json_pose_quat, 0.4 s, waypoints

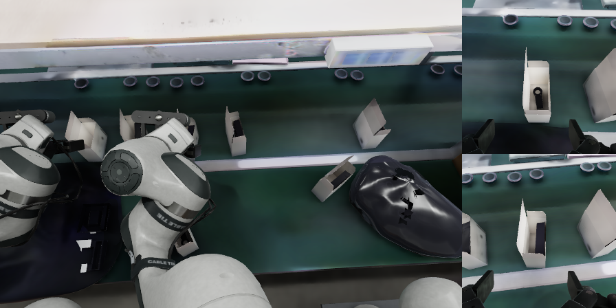R 489 171 193, 57 -7 -82, -13 -99 -1, 89. L 525 491 170, 58 0 -82, 1 -100 0, 89. Camera 121 39 852, 45 -3 -89, -6 -100 0
{"right": {"position": [0.489, 0.171, 0.193], "rotation": [0.016, 0.951, -0.061, 0.303], "gripper": 0.089}, "left": {"position": [0.525, 0.491, 0.170], "rotation": [0.001, 0.953, 0.005, 0.304], "gripper": 0.089}}

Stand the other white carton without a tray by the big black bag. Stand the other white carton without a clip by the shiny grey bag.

{"right": {"position": [0.515, 0.174, 0.169], "rotation": [0.028, 0.949, -0.076, 0.306]}, "left": {"position": [0.528, 0.493, 0.171], "rotation": [0.000, 0.952, 0.006, 0.307]}}
